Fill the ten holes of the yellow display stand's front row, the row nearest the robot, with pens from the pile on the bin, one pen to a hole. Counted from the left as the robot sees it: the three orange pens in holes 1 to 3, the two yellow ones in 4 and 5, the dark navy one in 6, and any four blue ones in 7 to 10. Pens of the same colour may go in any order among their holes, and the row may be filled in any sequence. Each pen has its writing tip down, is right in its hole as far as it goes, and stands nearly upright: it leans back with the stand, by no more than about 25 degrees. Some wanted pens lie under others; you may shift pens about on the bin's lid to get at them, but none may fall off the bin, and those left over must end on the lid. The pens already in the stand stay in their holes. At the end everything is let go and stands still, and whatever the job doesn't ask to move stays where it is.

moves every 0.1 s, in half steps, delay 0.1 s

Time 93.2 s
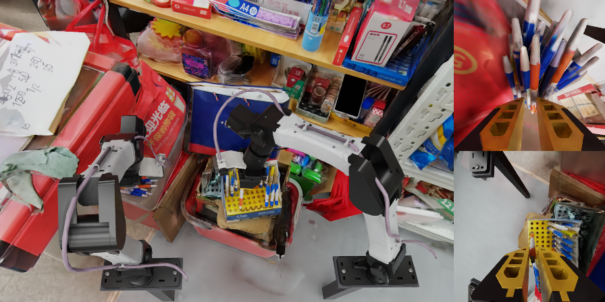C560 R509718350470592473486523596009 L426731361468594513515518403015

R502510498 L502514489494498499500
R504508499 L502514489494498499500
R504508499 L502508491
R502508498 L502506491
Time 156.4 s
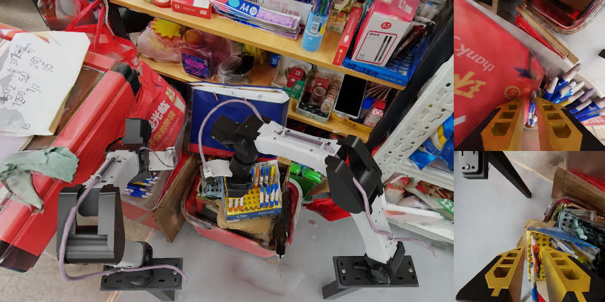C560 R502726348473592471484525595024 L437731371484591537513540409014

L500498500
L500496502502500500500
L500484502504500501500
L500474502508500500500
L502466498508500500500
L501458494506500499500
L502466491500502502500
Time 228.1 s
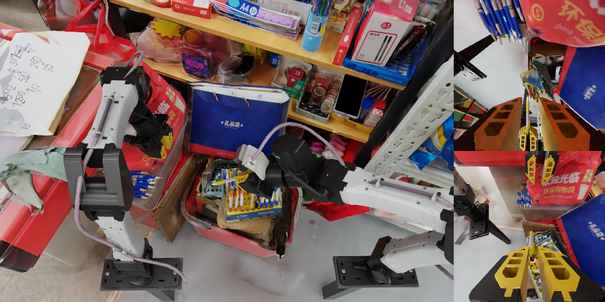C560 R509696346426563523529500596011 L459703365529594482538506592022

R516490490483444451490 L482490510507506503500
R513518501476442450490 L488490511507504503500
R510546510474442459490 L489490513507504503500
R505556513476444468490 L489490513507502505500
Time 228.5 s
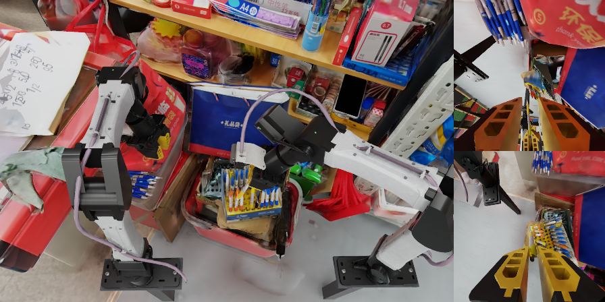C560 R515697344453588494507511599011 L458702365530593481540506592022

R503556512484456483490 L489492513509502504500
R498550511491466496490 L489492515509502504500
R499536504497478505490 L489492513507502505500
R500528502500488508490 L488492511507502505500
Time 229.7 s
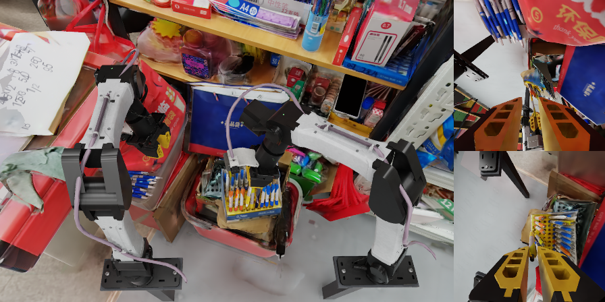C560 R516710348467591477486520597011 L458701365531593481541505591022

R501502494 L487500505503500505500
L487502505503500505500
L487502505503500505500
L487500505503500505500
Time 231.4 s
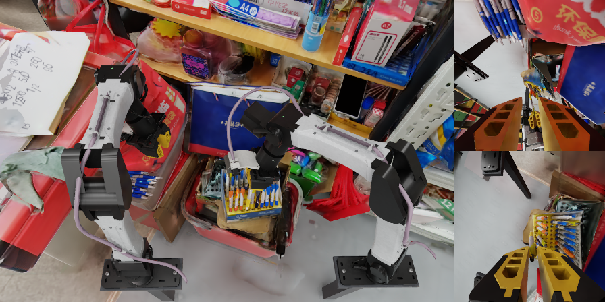C560 R516711347466591475485521597011 L458701365531593481541505591022

R497516513508500498490 L487500505503500505500
R497520515507500496490 L487500505503500505500
R499518515505500495490 L487502505503500505500
R500520510503500493490 L487500505503500505500
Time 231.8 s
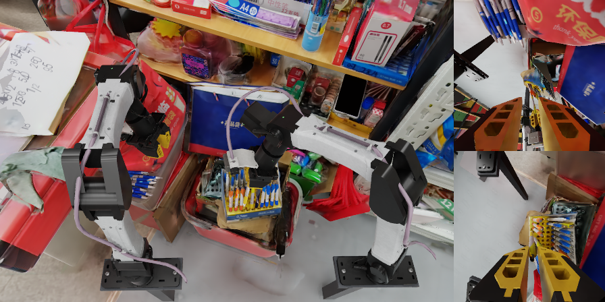C560 R515712349464591479485517597011 L458701365531593481541505591022

R502520508503500493490 L487500505503500505500
R502520508501500494490 L487500505503500505500
R501518506501500494490 L487500505503500505500
R501518504 L487502505503500505500
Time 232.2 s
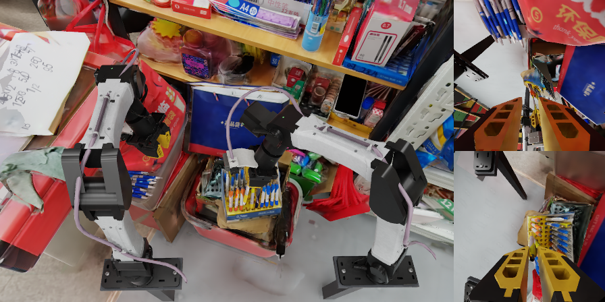C560 R515712350464591480485516598011 L458701365531593481541505591022

R501518504 L487502505503500505500
R501518504 L487500505503500505500
R500518502 L487500505503500505500
R498516502 L487502505503500505500
R498510500 L487500505503500505500
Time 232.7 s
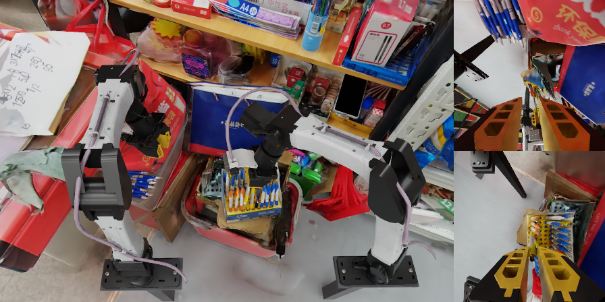C560 R515714350466592480486516598011 L458701365531593481541505591022

L487500505503500505500
L487502505503500505500
R498496500 L487502505503500505500
R498496502 L487502505503500505500
R498496500 L487500505503500505500
R498496500 L487500505503500505500
L487502505503500505500
L487502505503500505500
L487500505503500505500
L487500505503500505500
R496498501 L487502505503500505500
R496496501 L487502505503500505500
R496498501 L487500505503500505500
R496500501 L487502505503500505500
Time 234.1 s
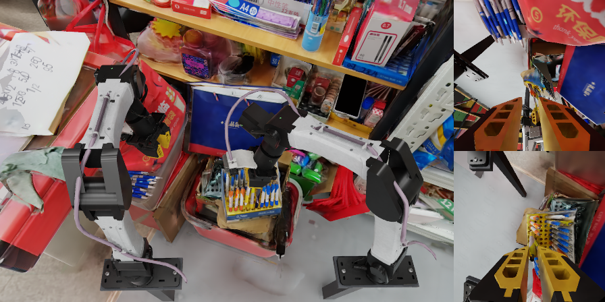C560 R515715350467592480486516598011 L458701365531593481541505591022

R498512498496500499490 L487502505503500505500
R498522498493500497490 L487502505503500505500
R500532498493500495490 L487502505503500505500
R499532496492500494490 L487502505503500505500
R499522496493500497490 L487500505503500505500
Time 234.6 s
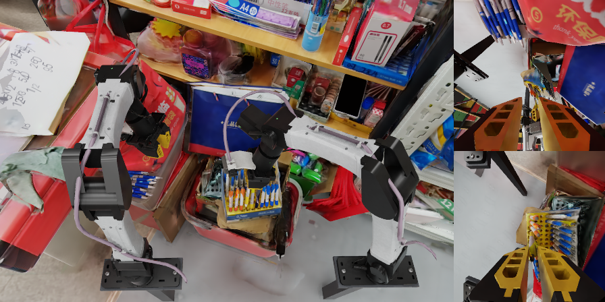C560 R515718350469593478486518597011 L458701365531593481541505591022

R499516496 L487500505503500505500
R499506496 L487502505503500505500
R499504496 L487502505503500505500
R499504494 L487500505503500505500
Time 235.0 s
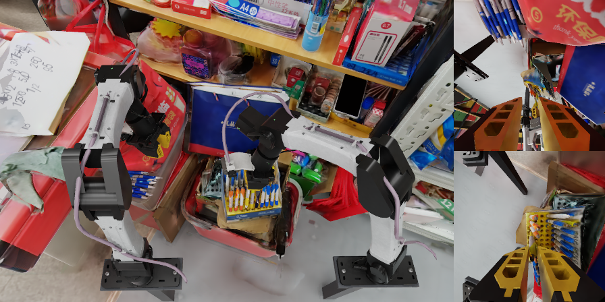C560 R515720350470593477486520597011 L458701365531593481541505591022

R499504494 L487500505503500505500
R499506494 L487502505503500505500
R501506496 L487502505503500505500
R502504498 L487500505503500505500
R503504497 L487500505503500505500
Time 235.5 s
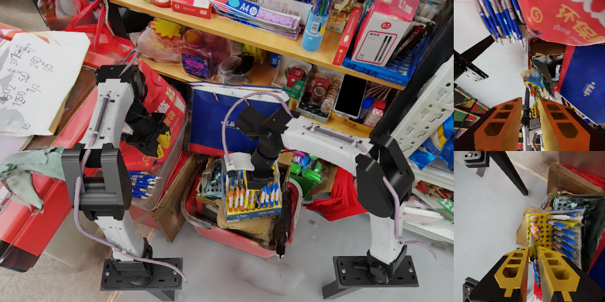C560 R515720350469592476486520597011 L458701365531593481541505591022

R503504497 L487502505503500505500
R503504497 L487502505503500505500
R503504497 L487500505503500505500
R503504497 L487500505503500505500
R503504497 L487502505503500505500
R502502498 L487502505503500505500
L487500505503500505500
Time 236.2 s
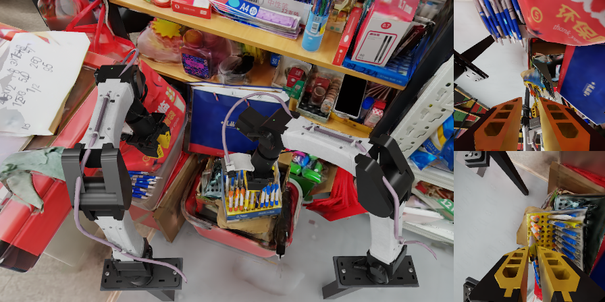C560 R515720350470592476486521597011 L458701365531593481541505591022

L487500505503500505500
L487502505503500505500
R500504500500500498507 L487502505503500505500
R500508500 L487502505503500505500
R498518500497500497500 L487502505503500505500
R498524498495498497500 L487502505503500505500
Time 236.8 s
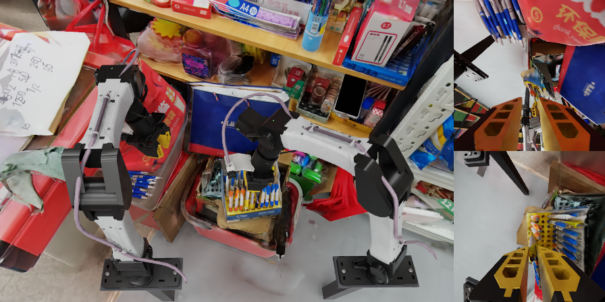C560 R515721350470592475486522597011 L458701365531593481541505591022

R496528501495498497500 L487502505503500505500
R494528499496498499500 L487502505503500505500
R494520499 L487502505503500505500
R496516499496498501500 L487500505503500505500
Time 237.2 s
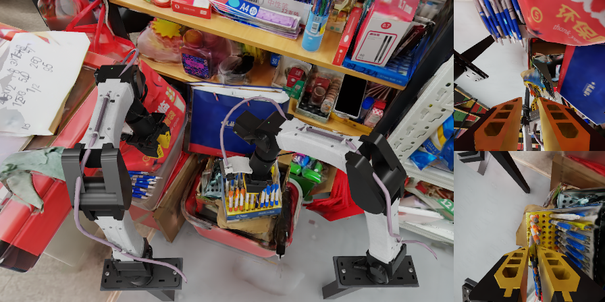C560 R514726350472592472487525596011 L458701365531593481541505591022

R496508501 L487500505503500505500
R496504501 L487500505503500505500
L487502505503500505500
L487502505503500505500
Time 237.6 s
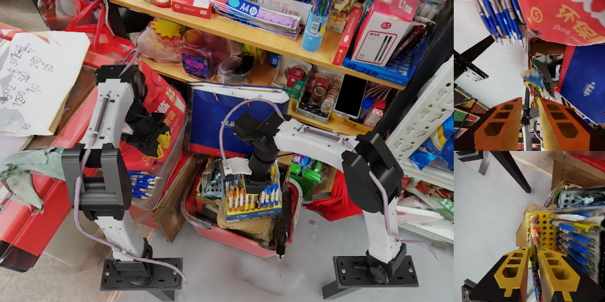C560 R514727349472592471487526596011 L458701365531593481541505591022

R496500501500498502514 L487502505503500505500
R498500500500498502513 L487500505503500505500
R498502502502498500508 L487500505503500505500
L487502505503500505500
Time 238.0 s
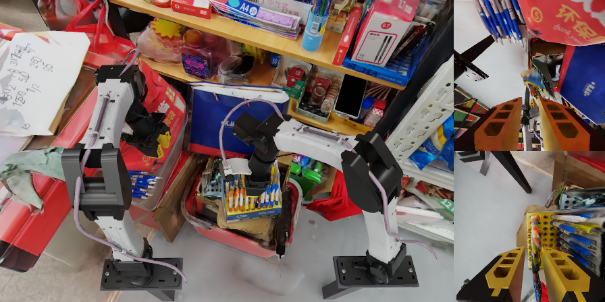C560 R514727349472591470486526595023 L458701365531593481541505591022

L487502505503500505500
R499496504 L487502505503500505500
R497484507505500503500 L487500505503500505500
R497476507507500505500 L487500505503500505500
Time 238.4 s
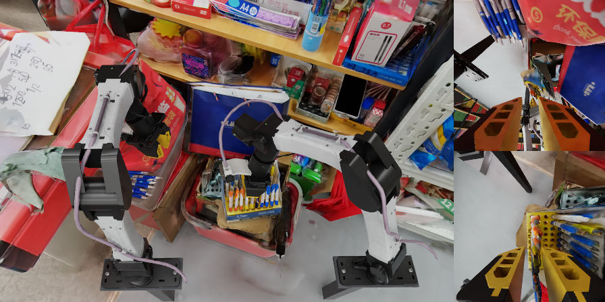C560 R514728349472591470486527595023 L458701365531593481541505591022

R495460507510500508500 L487502505503500505500
R494444510513500511500 L487502505503500505500
R500430508515500513500 L487500505503500505500
R508420506516500515500 L487502505503500505500
R531418499513500511500 L487502505503500505500
R553424490508500506500 L487502505503500505500
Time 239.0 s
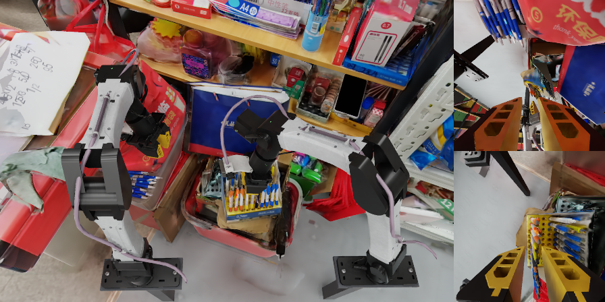C560 R514722350468591474484522596023 L458701365531593481541505591022

R570430484 L487502505503500505500
R574436483 L487500505503500505500
R568440483 L487500505503500505500
R562444482 L487500505503500505500
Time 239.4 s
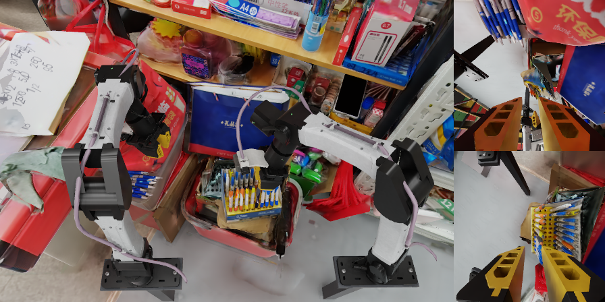C560 R523712349467591476484520597023 L458701365531593481541505591022

R542458484 L487500505503500505500
R526472488 L487502505503500505500
R516482488 L487502505503500505500
R513486487 L487500505503500505500
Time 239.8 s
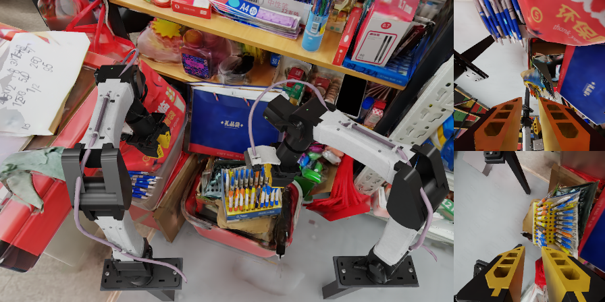C560 R528708348466591477483519597023 L458701365531593481541505591022

R513486487 L487500505503500505500
R514486489 L487502505503500505500
R512484489 L487502505503500505500
R508486492 L487500505503500505500
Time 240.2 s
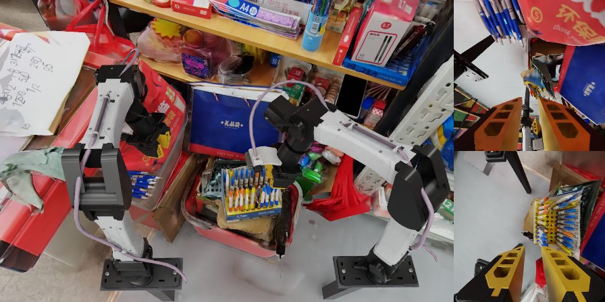C560 R529707347467591476483519597023 L458701365531593481541505591022

R505490495 L487500505503500505500
R503498497 L487502505503500505500
L487500505503500505500
L487502505503500505500
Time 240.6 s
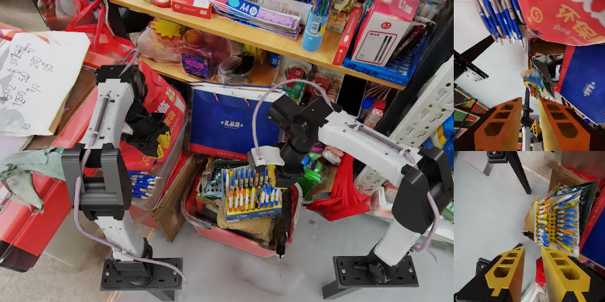C560 R530706347466591477483518597023 L458701365531593481541505591022

L487502505503500505500
L487500505503500505500
L487500505503500505500
L487502505503500505500
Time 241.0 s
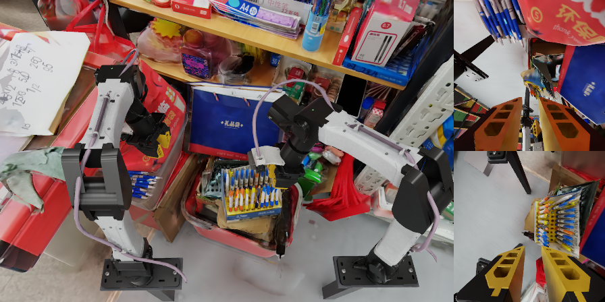C560 R530706347466591477483518597023 L458701365531593481541505591022

L487502505503500505500
L487502505503500505500
L487502505503500505500
L487500505503500505500
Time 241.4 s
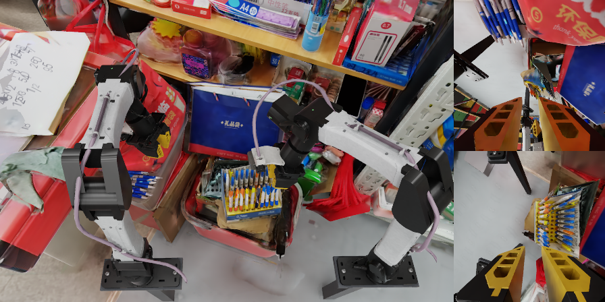C560 R530706347466591477483518597023 L458701365531593481541505591022

L487502505503500505500
L487502505503500505500
L487502505503500505500
L487500505503500505500
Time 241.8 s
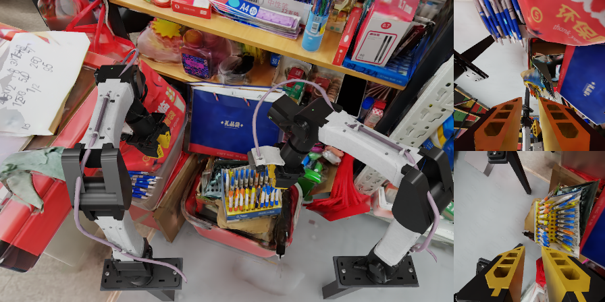C560 R530706347466591477483518597023 L458701365531593481541505591022

L487500505503500505500
done
